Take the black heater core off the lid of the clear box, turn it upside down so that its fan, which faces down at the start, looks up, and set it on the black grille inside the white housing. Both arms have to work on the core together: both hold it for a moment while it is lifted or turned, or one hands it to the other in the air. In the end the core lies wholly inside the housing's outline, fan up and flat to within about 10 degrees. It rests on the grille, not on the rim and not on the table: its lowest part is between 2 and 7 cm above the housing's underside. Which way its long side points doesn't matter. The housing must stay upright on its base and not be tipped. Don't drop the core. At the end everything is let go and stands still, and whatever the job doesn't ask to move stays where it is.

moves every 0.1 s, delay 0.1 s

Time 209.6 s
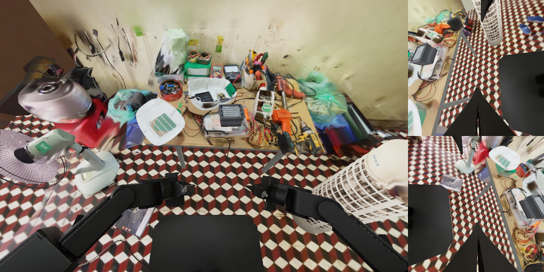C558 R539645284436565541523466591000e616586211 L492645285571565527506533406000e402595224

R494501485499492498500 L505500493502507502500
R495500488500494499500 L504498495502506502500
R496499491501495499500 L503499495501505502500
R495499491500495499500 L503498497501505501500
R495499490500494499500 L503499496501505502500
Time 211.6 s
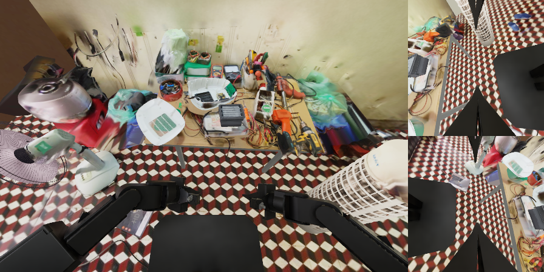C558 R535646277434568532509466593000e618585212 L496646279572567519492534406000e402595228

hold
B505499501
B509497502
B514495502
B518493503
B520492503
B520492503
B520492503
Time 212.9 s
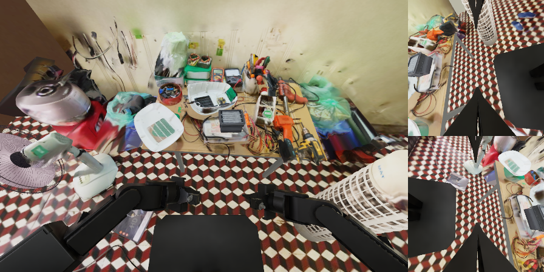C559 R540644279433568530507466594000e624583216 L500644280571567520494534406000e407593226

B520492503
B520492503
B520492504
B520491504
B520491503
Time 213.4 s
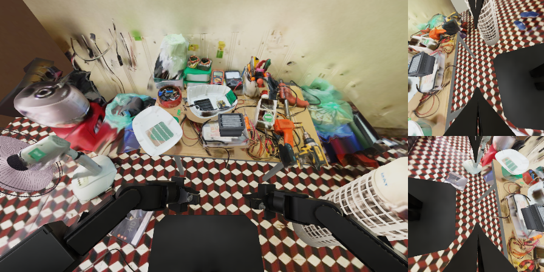C559 R535647274433568531509466593000e618586210 L496646276572567519492534406000e402595224

B520491503
B520491503
B520492503
B519492503
B519492503
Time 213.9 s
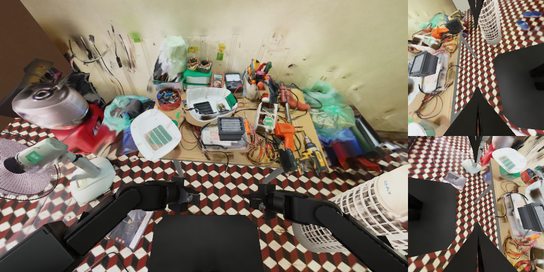C559 R535645277433568531509466593000e618584212 L496644279572567519492534406000e402593227

B519492504
B520491504
B520491504
B520491503
B520491503
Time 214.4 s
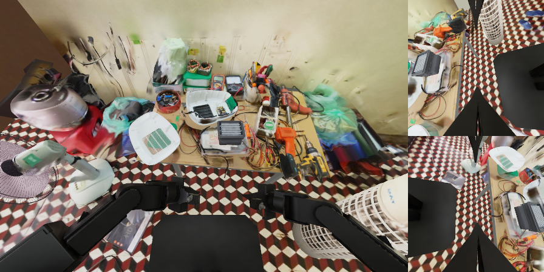C558 R536643279433568531509466594000e619582215 L497642281572567519493534406000e403591229

B520492503
B520492503
B520492503
B520491504
B520491504
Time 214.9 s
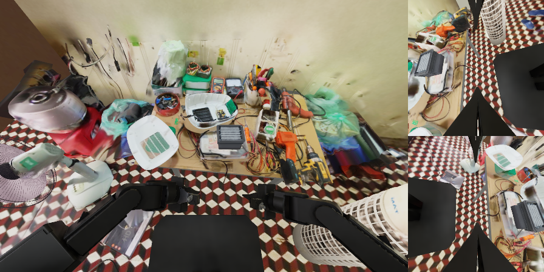C559 R537646278433568531509466593000e620585214 L497645281572567519492534406000e404594228

B520491503
B520491503
B519492503
B519492503
B519492504
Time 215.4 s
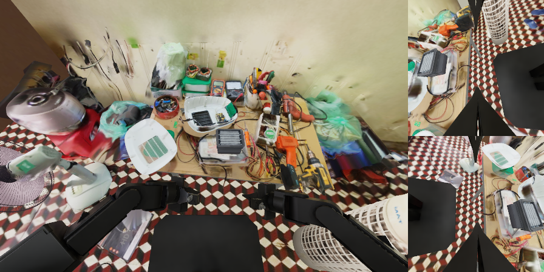C557 R538644283433568530507466594000e622582220 L498643285571567520494534406000e405592231

B520492504
B520491504
B520491503
B520491503
B520491503
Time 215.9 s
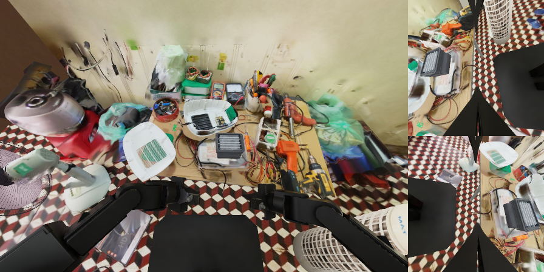C559 R542646279433568531508466594000e625585215 L502646281572567519493534406000e409595228

B520491503
B520492504
B520492504
B520492503
B519491503
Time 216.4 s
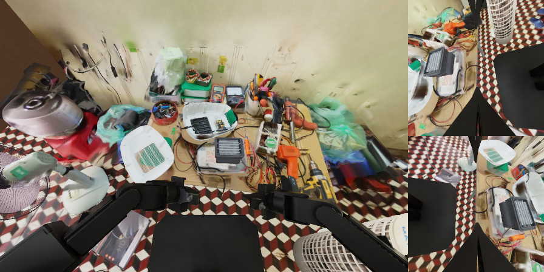C558 R538642275433568531508466594000e621581211 L498641277572567519493534406000e405590225

B519491503
B519491503
B520491503
B520492503
B520492504
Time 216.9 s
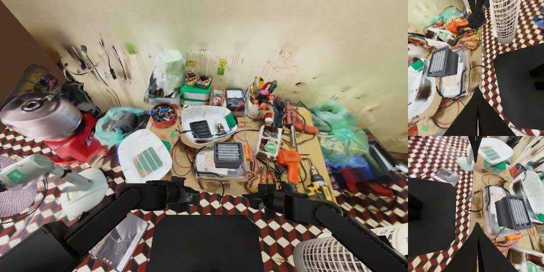C558 R537644280433568531508466594000e620583216 L498644282572567519493534406000e404593229

B520492504
B520491504
B520491503
B520491503
B520491503
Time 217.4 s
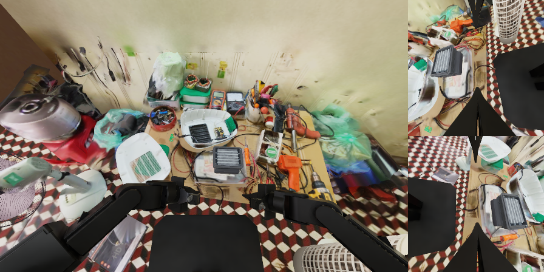C559 R538646277433568531508466594000e621585213 L499646279572567519493534406000e405595226

B519492503
B519492503
B519492504
B520491504
B520491503
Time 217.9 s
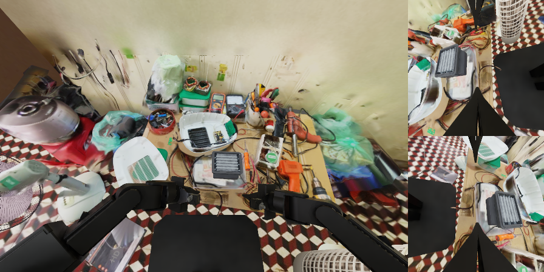C559 R535644278433568531508466594000e618583214 L496644280572567519493534406000e403593228

B520491503
B520491503
B520491503
B520491504
B520491504
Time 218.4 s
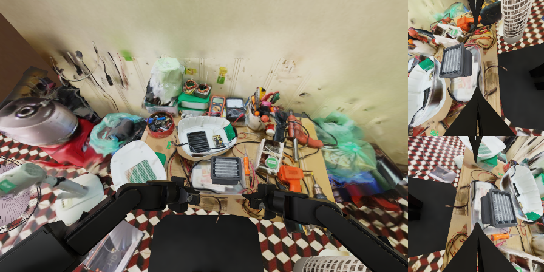C558 R539645284433568531509466593000e622584219 L500645287572567519492534406000e406594234

B520492504
B519492503
B519492503
B519491503
B520491503
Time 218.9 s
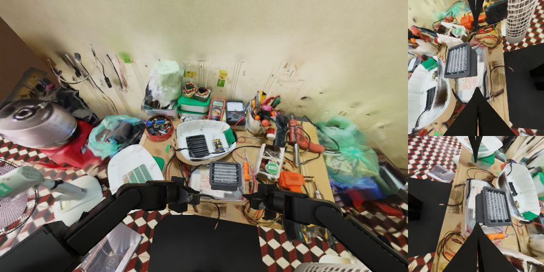C558 R533649279433568531509466593000e616588215 L493649281572567519493534406000e400597229

B520491503
B520491503
B520491504
B520492504
B520492504
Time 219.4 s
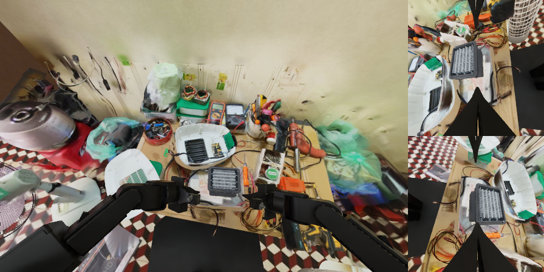C558 R538645278433568531509466593000e621584214 L498645281572567519492534406000e405594229

B520492503
B519491503
B519491503
B519491503
B520491503
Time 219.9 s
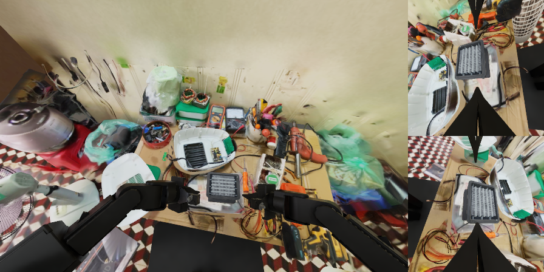C559 R538644280433568531509466593000e621583215 L498643282572567519492534406000e405592230

B520491503
B520491504
B515493503
B510495502
B506497501
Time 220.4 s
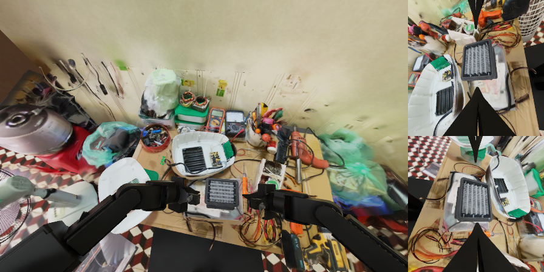C558 R536643279433568531508466594000e620582215 L497643281572567520493534406000e404592227

hold
hold
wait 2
R501508491 L503509493
R502517483 L506519485
R501528478 L507527481
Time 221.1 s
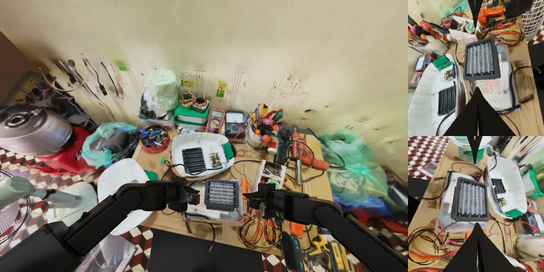C558 R536643279433566533508463592000e619582215 L496644281571567522493537407000e404592227

R501535478495500499500 L507530480496501500500
R499532488496501500500 L508528486496501500500
R494529492497501501500 L509525491
R491527493 L508523494
R491524496 L507521494
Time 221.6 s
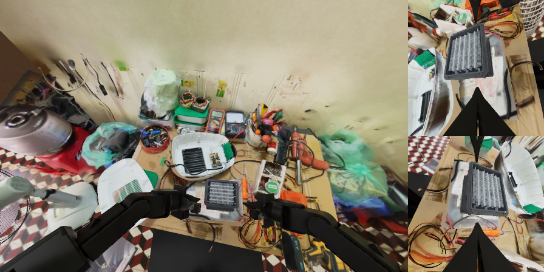C558 R538656273433568531507465593000e618583213 L497657277571568519492535407000e406594227

R493515499 L506512496
R493514499 L507510498
R491514498 L508509500
R491515498 L508510499
R488509497 L510506498
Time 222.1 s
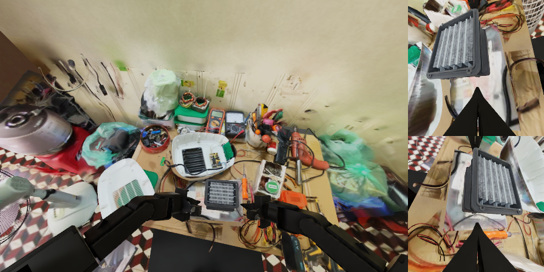C558 R538663273434568531507465593000e615586214 L497664276570569519492534406000e409595227

R486505498 L513501499
R485502500 L515498500
R484502500 L515497500
R485502499 L514498499
R485502498 L513498498
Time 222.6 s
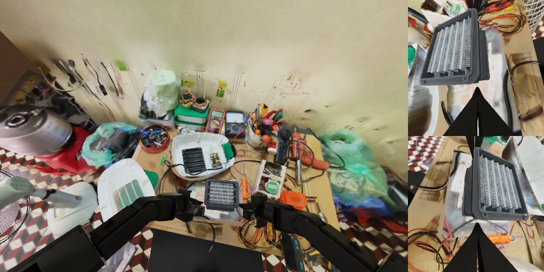C558 R535664274433568531508465593000e613588215 L500665275570569518492533406000e411596227

R487502498 L511497499
R489501499 L509498499
R491501499 L507498500
R492501498 L507498500
R492501498 L507497500
R492501498 L507498500
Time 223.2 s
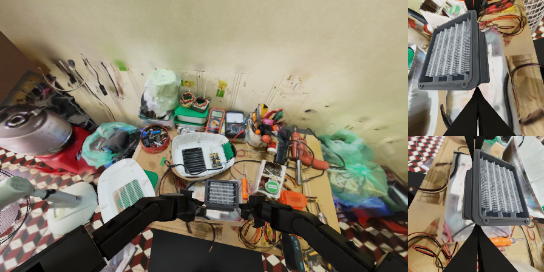C558 R534664274433568531508465594000e612589215 L502665275571568518492533406000e412597227

R493502498 L506498500
R494501499 L504498500
R495500499 L504498499
R495498499 L504498499
R495498500 L503498499
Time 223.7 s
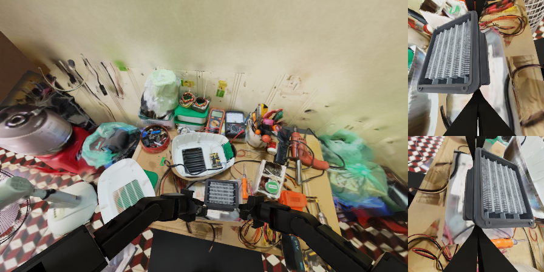C558 R533665273434568531508466594000e612589214 L502665275570569518492533406000e412597227

R496498499 L503498499
R496498499 L503498499
R496498499 L503498499
R496499499 L503499499
R496499499 L503499499
R496499499 L503499499
R496498500 L503498499
R496498499 L503499499
R496498500 L503499499
R496493496 L502494495
R495489492 L502488492
R495482487 L502482487
R495476482 L501476483501500497500
R495471481501499503500 L502472479500500496500
R496468485502500503500 L502471479500500496500
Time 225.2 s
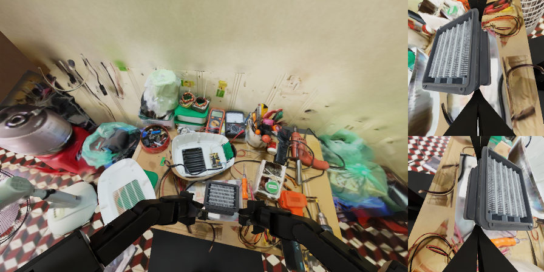C558 R532663268436571529507467594000e613588211 L501662272568571519491534406000e411596225

R496467487502500504500 L502470481500501496500
R496467488502500504500 L501471479500501496500
R496467490502500504500 L502472479500501496500
R496467491503500504500 L502473479499500496500
R496469498502500504500 L502475486498500497500
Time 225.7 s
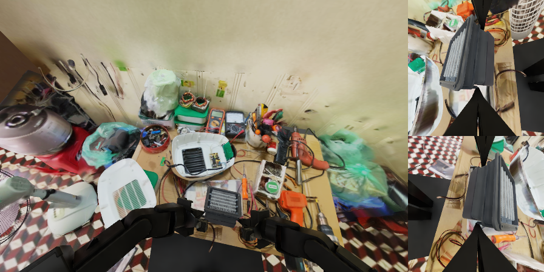C558 R532655259435571529507468594000e616583205 L501654265568570520492535407000e407594219

R497472504501500503500 L503478492498501497500
R498474515498500504500 L503481503495501497500
R498475522495500505500 L504482509491501497500
R499477531495500504500 L505484519491501498500
R501480535494501503500 L507487524491499497500
